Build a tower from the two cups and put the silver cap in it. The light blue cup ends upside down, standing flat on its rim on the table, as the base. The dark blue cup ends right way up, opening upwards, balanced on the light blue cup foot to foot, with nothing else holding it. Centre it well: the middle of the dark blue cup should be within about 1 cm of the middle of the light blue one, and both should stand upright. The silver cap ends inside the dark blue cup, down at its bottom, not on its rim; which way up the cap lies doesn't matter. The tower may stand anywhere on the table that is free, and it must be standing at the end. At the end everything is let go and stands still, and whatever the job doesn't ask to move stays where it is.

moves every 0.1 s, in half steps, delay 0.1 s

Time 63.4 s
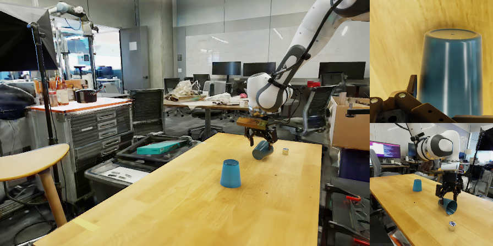C513 R585594519511599510430501571088e628453439

R499498477462500536500
R497498477460500536500
R494502477457500536500
R489506480457498536500
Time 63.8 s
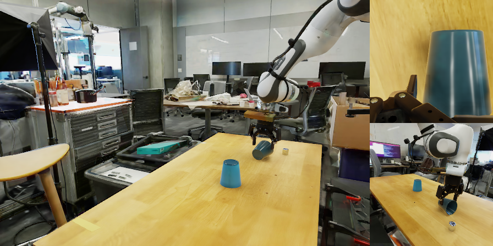C513 R586593518491599493430499571088e636453443

R486514483455498537500
R483518483455500540500
R482520484455500540500
R480518485455500540500
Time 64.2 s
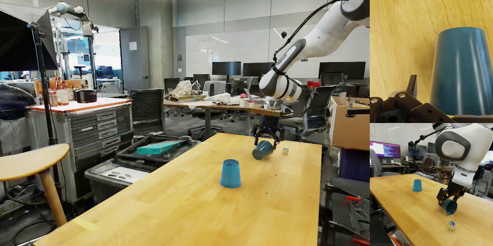C513 R587594516472592473429499571088e645458450

R479516487453500541500
R479512487453500541500
R478508489466500531500e527564552
R478506492475500520500e514546535
